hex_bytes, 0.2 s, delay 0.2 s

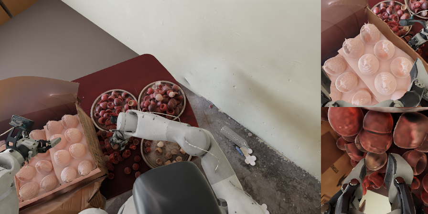R -240 1138 312, -41 90 -16, 91 42 6, 29. L -448 827 278, 24 58 78, 95 2 -30, 126. Camera 1169, -1 91 42, 100 1 0

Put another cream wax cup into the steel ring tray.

7F98068227FB7F47FCFFF800800800800800800000
